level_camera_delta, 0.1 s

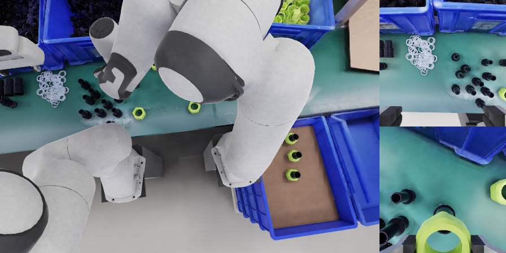R -236 756 380, -2 100 2, 88 1 48, 47. L -501 561 301, 0 100 0, 99 0 15, 78. Camera 865, 0 97 23, 100 0 0

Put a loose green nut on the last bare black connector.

R496503509498496498489 L500500500
